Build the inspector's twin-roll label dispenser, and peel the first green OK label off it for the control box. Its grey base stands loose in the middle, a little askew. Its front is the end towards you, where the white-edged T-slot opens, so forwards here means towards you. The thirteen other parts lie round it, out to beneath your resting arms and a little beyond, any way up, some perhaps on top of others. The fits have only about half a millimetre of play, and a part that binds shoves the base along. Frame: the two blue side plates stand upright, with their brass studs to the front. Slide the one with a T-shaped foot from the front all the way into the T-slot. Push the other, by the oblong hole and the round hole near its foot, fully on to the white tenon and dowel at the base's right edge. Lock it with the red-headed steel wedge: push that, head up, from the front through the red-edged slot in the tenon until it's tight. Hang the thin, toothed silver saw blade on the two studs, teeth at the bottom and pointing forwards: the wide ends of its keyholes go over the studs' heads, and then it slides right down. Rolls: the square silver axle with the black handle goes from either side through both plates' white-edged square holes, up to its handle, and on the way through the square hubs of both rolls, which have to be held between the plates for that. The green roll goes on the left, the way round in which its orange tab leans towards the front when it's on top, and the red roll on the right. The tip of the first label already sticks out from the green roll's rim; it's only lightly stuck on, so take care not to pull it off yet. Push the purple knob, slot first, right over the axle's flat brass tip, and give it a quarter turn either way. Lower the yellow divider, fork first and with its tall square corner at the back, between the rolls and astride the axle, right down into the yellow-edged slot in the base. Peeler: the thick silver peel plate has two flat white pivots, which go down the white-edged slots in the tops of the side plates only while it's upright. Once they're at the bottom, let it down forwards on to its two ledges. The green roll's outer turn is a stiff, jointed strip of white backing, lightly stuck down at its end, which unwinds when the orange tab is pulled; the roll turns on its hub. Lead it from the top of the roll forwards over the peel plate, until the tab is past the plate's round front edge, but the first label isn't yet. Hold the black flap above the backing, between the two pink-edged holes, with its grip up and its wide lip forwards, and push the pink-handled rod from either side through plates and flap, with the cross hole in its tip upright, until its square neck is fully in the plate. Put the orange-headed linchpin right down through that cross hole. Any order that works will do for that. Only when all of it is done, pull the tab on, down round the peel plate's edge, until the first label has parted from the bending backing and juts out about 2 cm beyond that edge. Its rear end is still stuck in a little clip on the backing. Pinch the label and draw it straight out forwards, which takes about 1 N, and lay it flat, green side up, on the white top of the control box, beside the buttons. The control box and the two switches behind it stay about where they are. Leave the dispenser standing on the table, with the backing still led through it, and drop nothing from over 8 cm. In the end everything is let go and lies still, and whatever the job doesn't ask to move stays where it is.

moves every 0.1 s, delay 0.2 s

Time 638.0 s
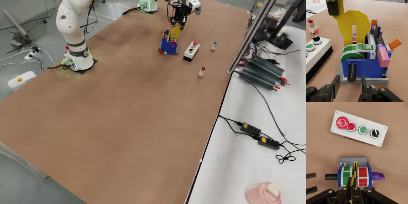C553 R566666546500600499484499401004e453584508 L560687576485557419402499518040e507561677

hold
hold
hold
hold
hold
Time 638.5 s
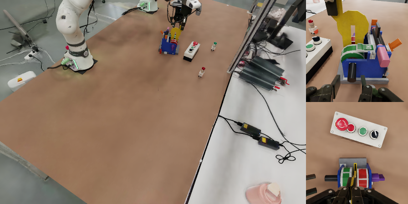C553 R566666546500600500484500401004e453584508 L560687576485557419402499518040e507561677

hold
hold
hold
R500501500
R500502501
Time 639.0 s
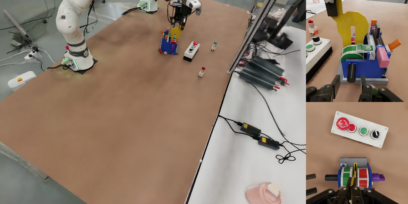C553 R566666546500600500485500401004e453584508 L560686576485556419402499518040e507561678

R500504501
R500505501
R500505501
R501506501
R501507501
R501509501
R501513501
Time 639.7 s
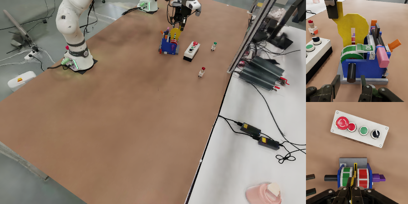C553 R566668546500600500485500401004e453584508 L560686576485556419402499518040e507561678

R501516501
R501519501
R501520501
R501520501
R502520501
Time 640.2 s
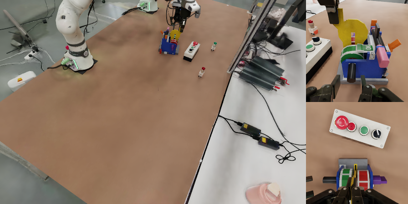C553 R566671546501600500485500401004e453584508 L560686576485556419402499518040e507561678

R502520501
R502520502
R502519502
R502518502
R503517501
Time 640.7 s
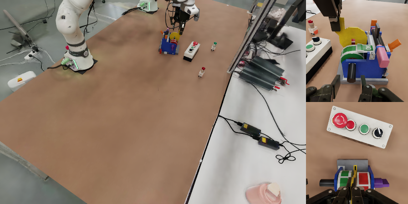C553 R565676546501600501485501401004e453585508 L560686576485556419402499518040e507561678

R503516501
R503515501
R503514501
R503513501
R503512501
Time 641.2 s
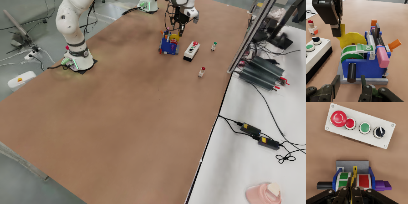C553 R565680546500600501485501401004e454586508 L560686576485556419402499518040e507561678

R503511501
R503511501
R503510501
R502509501
R502508501
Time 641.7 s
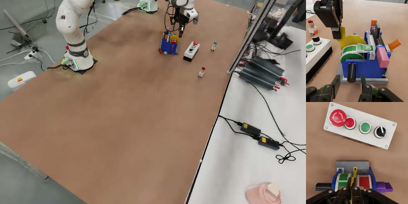C553 R565681546500600501485501401004e454586508 L560686576485556419402499518040e507561678

R502508501
R502507501
R503507501
R502507501
R502505501
R502503501
R502501501
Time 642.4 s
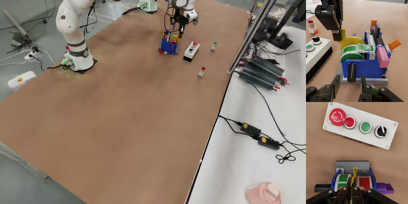C553 R566683546500600501485501401004e455587508 L560686576485556419402499518040e507561678

R502499501
R502497501
R502496500
R502496500
R501498499
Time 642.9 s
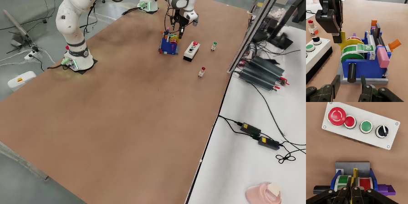C553 R566684547500600501485501401004e455588508 L560686576485556419402499518040e507561678

hold
R501500498
R501500498
R501500498
R501501498
R500501498
R500501498
R500502498
R500502498
R500503498
R500503499
R500503499
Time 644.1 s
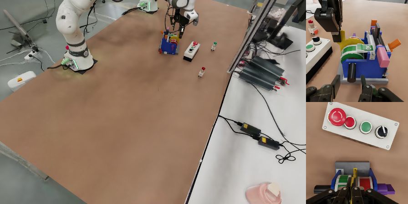C553 R566684546500600500485500401004e455588508 L560686576485556419402499518040e507561678

R500503499
R500503500
R500504500
R500504501
R500504501
R500504501
R500504501
R500504501
R500504501
R500504501
R499503500
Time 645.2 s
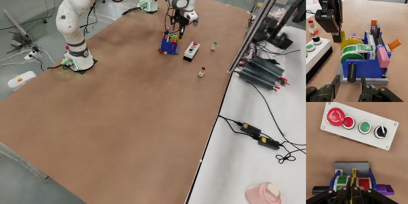C553 R566684546500600500485500401004e455588508 L560686576485556419402499518040e507561678

R499503500
R499503500
R499503500
R498503500
R498503500
R498503500
R498503500
R499502500
R499502501
R499502501
R499502501
R499503502
R499503501
R499504501
R499505501
R499505501
R499505501
R499505501
R499505501
R499505501
R499505501
R499505501
R499505501
R499505501
R499505500
R498505500
R498505500
R498505500
R498505500
R498504500
R499503500
R499503500
R499502500
R499501500
R499500500
R499499500
R499498500
R499498499
R499498499
R499498499
R499498499
R499498499
R499498499
R499498499
R499498499
R499498499
R499498500
R499498500
R499498499
R499498499
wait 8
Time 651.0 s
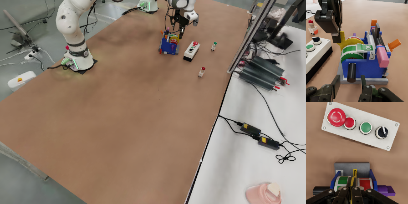C553 R566684546500600500485500401004e455588508 L560686576485556419402499518040e507561678

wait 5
R500500501500500499496
hold
hold
hold
R500499501501500498496
hold
hold
hold
R499498500
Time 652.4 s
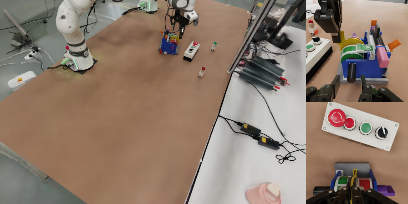C553 R566684547501600500485501401004e455588508 L560686576485556419402499518040e507561678

R499498499501501499496
R499498499
R499498499502501499496
hold
hold
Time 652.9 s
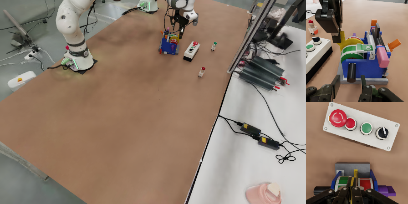C553 R566684546502600501485502401004e454587508 L560686576485556419402499518040e507561678

hold
hold
R500501502
R500501503
R500501503
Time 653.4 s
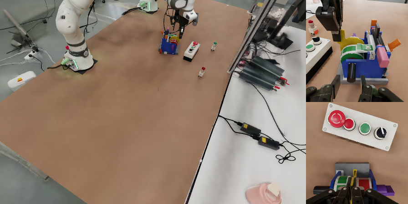C553 R566683546503600502484502401004e454586507 L560686576485556419402499518040e507561678

R500501503
R500501502
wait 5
R500502500
R500503500
R500503500
R500504500
R500505500
R500505500
R500505500
R500506500
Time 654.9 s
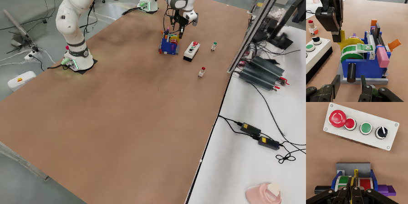C553 R566684546503600503484503401004e454586507 L560686576485556419402499518040e507561678

R500506500
R500505500
R500505500
R500504500
R500503500
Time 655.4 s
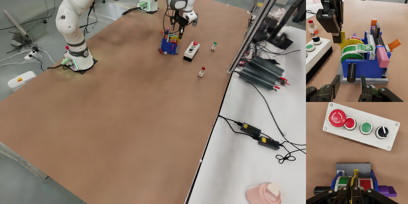C553 R566685547503600503484503401004e454586507 L560686576485556419402499518040e507561678

R500502500
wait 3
R501501500
R501502500
R501503500
R501504500
R501504500
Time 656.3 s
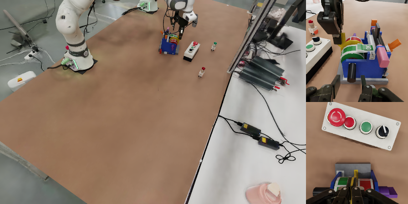C553 R566686546503600503484503401004e454586507 L560686576485556419402499518040e507561678

R501504500
R501504500
R501505500
R501505500
R501505500
R501505500
R501505500
R501505500
R501505500
R501505500
R501505500
R500505500
R500505500
R500505500
R500505500
R500504500
R500504500500499500524
R500503500500499500524
R500491500500499500524
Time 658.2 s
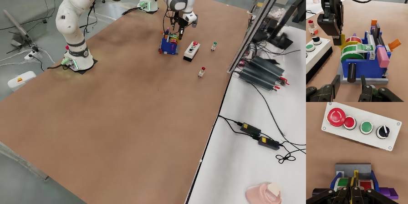C553 R566686547503600503484503401004e455587507 L560686576485556419402499518040e507561678

R501474500500499500512
R499449502
R495431503500499501500
R482418507500499504500
R482432506500499504500
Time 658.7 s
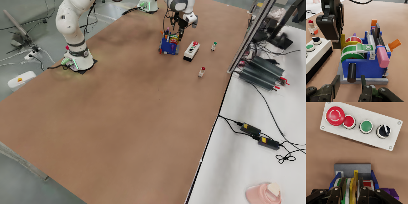C553 R566684547501600502484503401028e454586507 L560686576485556419402499518040e507561678

R475431508501500505500
R468446510501500507500
R460454512501500510500
R458462513500500510500
R455474514500501511500
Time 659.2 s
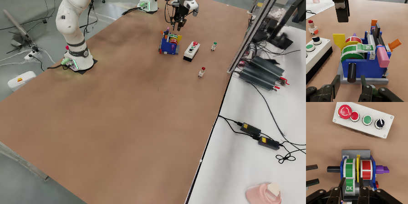C553 R557665550492600503485502401028e451581508 L560686576485556419402499518040e507561678

R454483515500502511500
R461488511500502509500
R464495508500502507500
R468499505499502506500
R470499503499503506500
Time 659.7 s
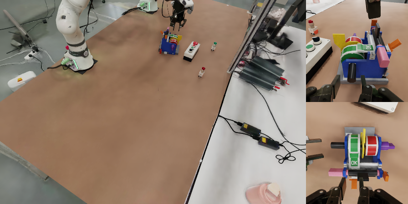C553 R544665556479598504487502401028e449579509 L560686576485556419402499518040e507561678

R473498502499503504500
R478495501499503503500
R481493500499503502500
R485491500
R488488500
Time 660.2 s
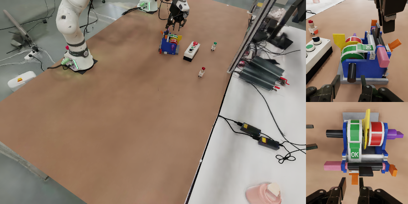C553 R537671558472596504487500401028e449579509 L560686576485556419402499518040e507561678

R489488501500503500500
R489488501
R489489501
R490489501499502499500
R491486500
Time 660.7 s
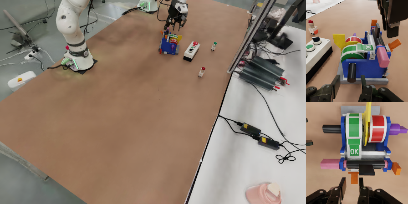C553 R535674558470595504486500401028e449579509 L560686576485556419402499518040e507561678

R493484500
R495483499499502498500
R495482499499503498500
R495482499499503498500
R495484499
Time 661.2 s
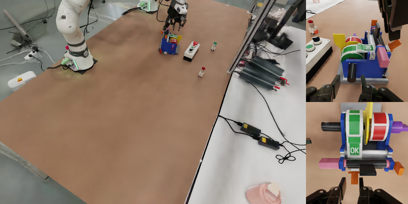C553 R534674559470595504486500401028e448578509 L560686576485556419402499518040e507561678

R496488499
R497494499
hold
R501504500
R502504500
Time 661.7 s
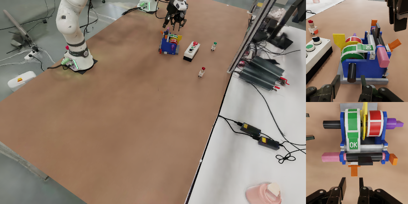C553 R532669558472596504484499401028e446575508 L560686576485556419402499518040e507561678

R502503500
R503502501
R503501501
R503501501
R503501501
R503501501
R503501501
R501508501 L499505495
R499515501501500501500 L498510490
R496520501 L497513485
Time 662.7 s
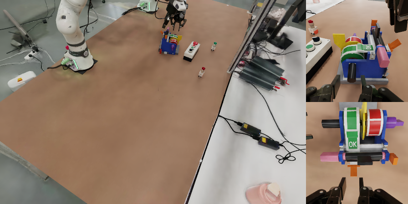C553 R532670558471596504484499401028e446575508 L560686576485556419402499518040e507561677

R494523500 L496516482
R492521500 L497516481
R491518499 L499515482499498500500
R492511499 L502511486498497500500
R492508500 L503508487498497500500
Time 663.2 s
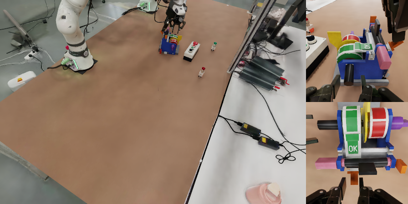C553 R532678559471595505483500401028e447577509 L557691571484558421402499520040e505564673

R492506500 L503505488497497500500
R493505500 L503503489497497501500
R492505500 L503503490497497501500
R492506500 L503504490497497501500
R493504500 L503504490497497501500
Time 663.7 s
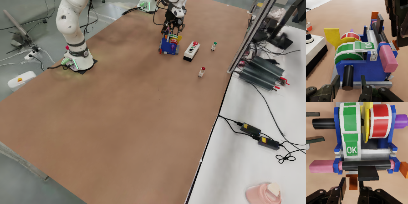C553 R531681559471595505483500401028e447577509 L557694568484559421402500519040e503568669

R493502500 L503504490497497501500
R494500500 L504503492497497501500
R494499500 L504501494497497501500
R495499500 L505500495497497501500
R495499500 L505499496497497501500
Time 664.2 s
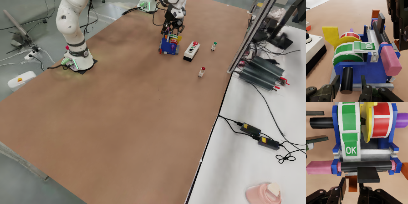C553 R530682559471595505483500401028e447577509 L557695567484559421402500519040e503569667

R495499500 L504498496497497501500
R495498500 L504499496497497501500
R496497499 L503499497497498500500
R497497499 L502499498
R498496498
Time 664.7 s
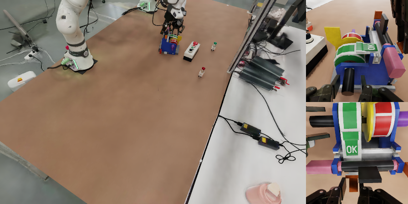C553 R530683559470595505483500401028e447577509 L557695566486558420401498516040e503570667

R499497498
hold
hold
hold
R501502500
